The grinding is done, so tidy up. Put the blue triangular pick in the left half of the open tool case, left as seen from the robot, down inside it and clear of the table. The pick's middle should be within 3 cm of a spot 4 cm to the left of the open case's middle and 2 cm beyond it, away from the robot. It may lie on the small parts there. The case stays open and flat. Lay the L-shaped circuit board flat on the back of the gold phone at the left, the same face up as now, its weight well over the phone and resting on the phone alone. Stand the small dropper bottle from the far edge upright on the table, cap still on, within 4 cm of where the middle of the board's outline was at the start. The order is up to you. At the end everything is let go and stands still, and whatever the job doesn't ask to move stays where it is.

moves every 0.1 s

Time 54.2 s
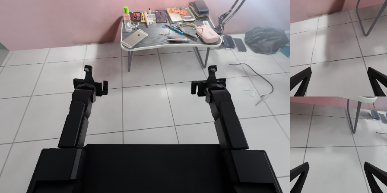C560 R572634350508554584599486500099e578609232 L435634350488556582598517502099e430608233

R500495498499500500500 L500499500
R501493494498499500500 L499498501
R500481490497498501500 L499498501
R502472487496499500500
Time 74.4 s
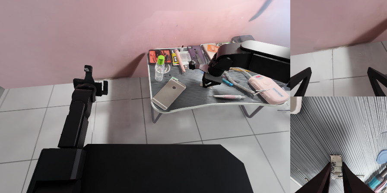C560 R569625338499600500535500594020e618544288 L434632347487556582598517504099e432606230

R504495502
R503490503
R502485503
R496478502
R491472503
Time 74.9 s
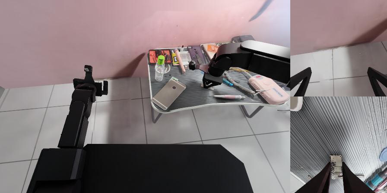C560 R568624336501600497537502593020e618544288 L434632347487556582598517504099e432606230

R490472503503499502500
R493472507504500502500
R497477508503501501500e504483502
R500482508503500501500e503485503
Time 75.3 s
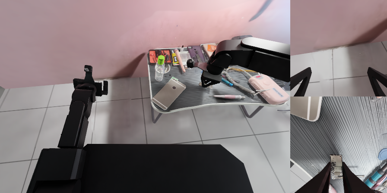C560 R565620335500600498537502593020e619543288 L434632347487556582598517504099e432606230

R503485508503499500500
R503488506
R503488506
R503488506
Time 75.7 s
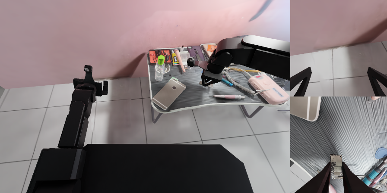C560 R566619336500600499537501593020e619541288 L434632347487556582598517504099e432606230

R502489505
R500493503
R499497501
R500498501
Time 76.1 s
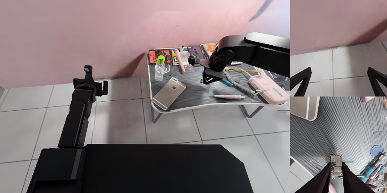C560 R566617337500600500537500593020e620540288 L434632347487556582598517504099e432606230

R500498501
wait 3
R494500498500499500500
R489500496500497500500
R475500492500493501500
R465501489500490500500
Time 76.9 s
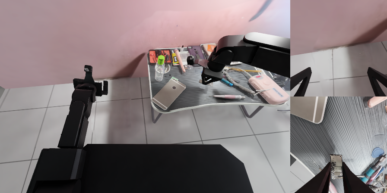C560 R563616336500600500533500594020e619540289 L434632347487556582598517504099e432606230

R468502491500492500500
R465502489500491501500e484499515
R466503488500491500500e483498515
R459501486500488500500
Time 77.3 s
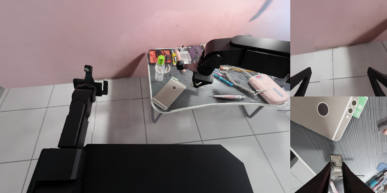C560 R552617332500600500524500597020e614540293 L434632347487556582598517504099e432606230

R465500490500491501500
R468501490500491500500
R468502490500491499500
R457502486500489500500e472499520
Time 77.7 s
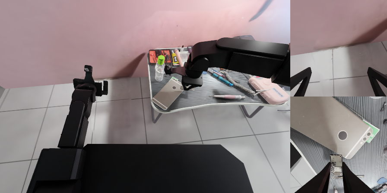C560 R541617328500600500513500599020e608542297 L434632347487556582598517504099e432606230

R466501489500491501500e478495517
R470499490501491500500
R470500490500492500500
R468502488499491500500
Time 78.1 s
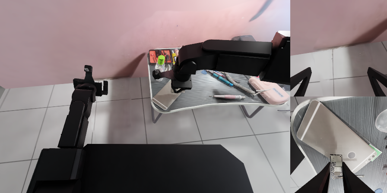C560 R530616324499600500504500600020e601541302 L434632347487556582598517504099e432606230

R471503490500492501500
R479504492500494500500e480495511
R485504494500495500500e484492510
R487505496500496499500
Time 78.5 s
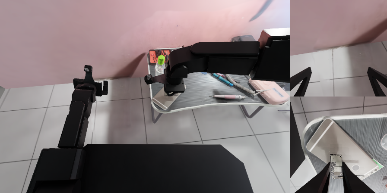C560 R525618322499600500497500600020e595540305 L434632347487556582598517504099e432606230

R489508497
R490511496
R491512496
R493512497e490501504
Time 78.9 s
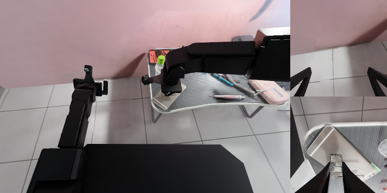C560 R522618322498600501495499600020e593540306 L434632347487556582598517504099e432606230

R495514496e490502504
R497513498
R496510501
R496509500
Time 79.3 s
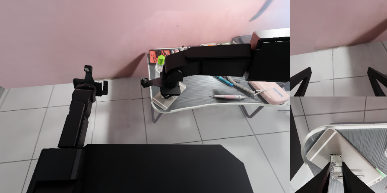C560 R522621321499600500495500600020e592540306 L434632347487556582598517504099e432606230

R496506500
R497506499
R497506499
R496506499
R496505499
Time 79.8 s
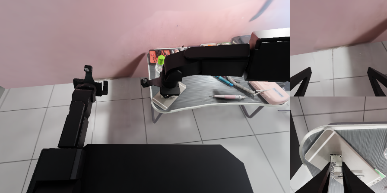C560 R521622321499600500495499600020e591540306 L434632347487556582598517504099e432606230

R497505498
R499504498
R500503499
hold
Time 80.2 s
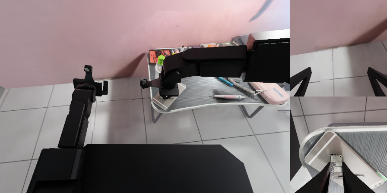C560 R521623321499600500495500600020e590541306 L434632347487556582598517504099e432606230

hold
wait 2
R500500500500500500514
R500500500500500500514
R500499500500500500511
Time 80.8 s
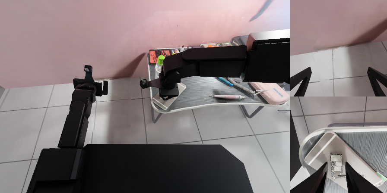C560 R521623321499600500495500600031e590541307 L434632347487556582598517504099e432606230

hold
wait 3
R501495499
R501490499
R504480500
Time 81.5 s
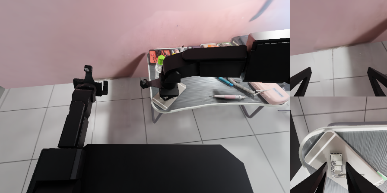C560 R521623320500600499495501600032e591540306 L434632347487556582598517504099e432606230

R507472501
R519472511502498502505
R532478520503497502505
R540487524502498500509
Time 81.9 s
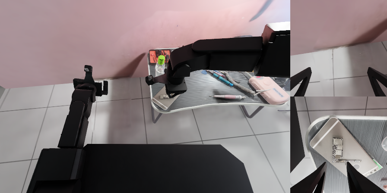C560 R527616321498600498489502599037e596536305 L434632347487556582598517504099e432606230

R540492525502498499507e520480493
R540493529503499499505
R530494521
R530495521502501498505
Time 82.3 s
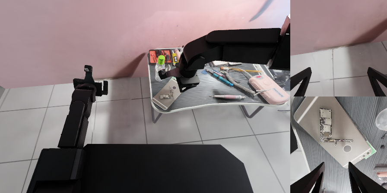C560 R537615328498600499485501599043e601531303 L434632347487556582598517504099e432606230

R532495522501497499500
R532494524
R535494528503497499500
R533496526502488500500
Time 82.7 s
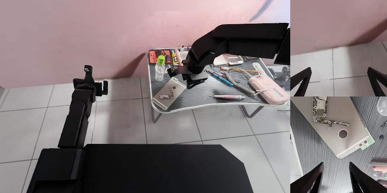C560 R546616334498600499473501596045e603529303 L434632347487556582598517504099e432606230

R537496531501489499500
R537494536502490499500
R529494531502493499500
R523493530502493500500e498498502
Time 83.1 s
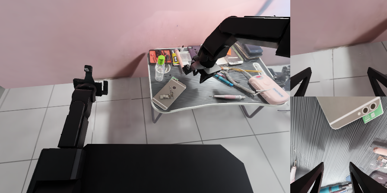C560 R560618343501600499457502590045e603527303 L434632347487556582598517504099e432606230

R519493529502489501500e494496504
R516494525501493502500
R513495515501496499500
R511493514501496500500
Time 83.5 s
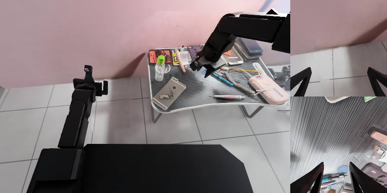C560 R565619350499600498447501585045e600527305 L434632347487556582598517504099e432606230

R511493515502494500500
R512493515502496499500
R510493513502496499500
R508493512501497499500
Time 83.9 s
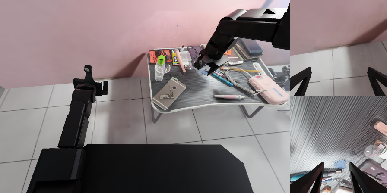C560 R569619353499600498441500581045e598524306 L434632347487556582598517504099e432606230

R506493510
R506493511502498500500
R506493511502497500500
R509492510
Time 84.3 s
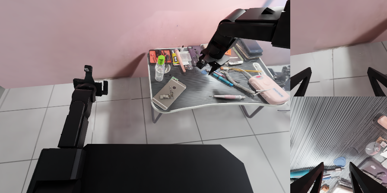C560 R571619355498600498438501579045e597523307 L434632347487556582598517504099e432606230

R506492510502498499500
R503492509
R502492507
R501492506
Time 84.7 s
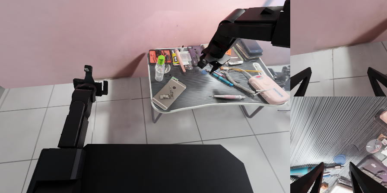C560 R572620356499600498437501578045e596523307 L434632347487556582598517504099e432606230

R501492506
R501492506
R501492506
R501493505
R501496502
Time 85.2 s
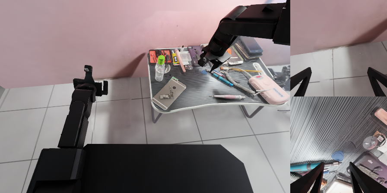C560 R572618357499600500437500578045e596522307 L434632347487556582598517504099e432606230

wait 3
R500502500
R501504500500501500500
R502508500
R501513499499502500500
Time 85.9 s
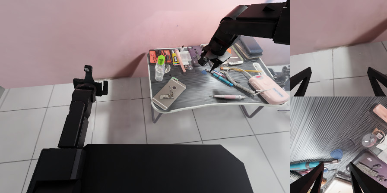C560 R573617359499600501438498578045e596522307 L434632347487556582598517504099e432606230

R500516498
R499519495
R500516494
R501513495
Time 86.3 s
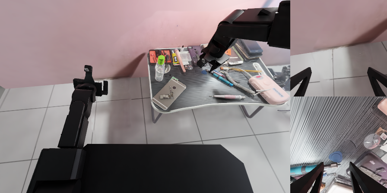C560 R573621359499600501439498579045e594524308 L434632347487556582598517504099e432606230

R500513496
R499514495
R499514493
R499511494
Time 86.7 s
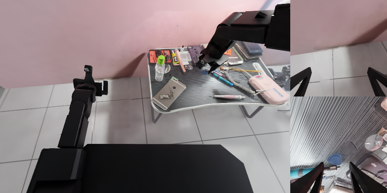C560 R573623359499600501439498579045e594525308 L434632347487556582598517504099e432606230

R500511495
R500511495
R500512494
R500510493
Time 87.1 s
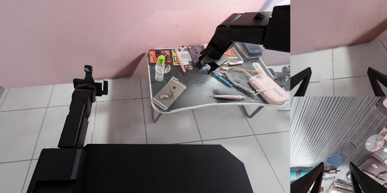C560 R573624359499600501439498579045e593526308 L434632347487556582598517504099e432606230

R500509494
R499508494
R500508494
R499506495
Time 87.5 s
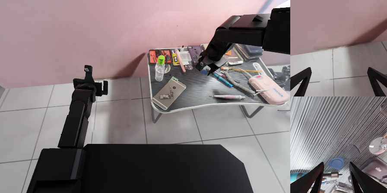C560 R573625359499600500439499579045e593527308 L434632347487556582598517504099e432606230

R499503498
R499503498
R500503498
R499503498
R500503498
R499503498
R500503498
R500503498
R500503498
R500503498
R500502498500500500495
R500501497500500500495
R499501497500500501490
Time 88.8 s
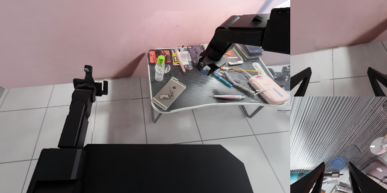C560 R573625358500600500439500579041e593527308 L434632347487556582598517504099e432606230

R499501499500500501490
R500501499500500501490
R500499499500500501490
R500499499500501501490
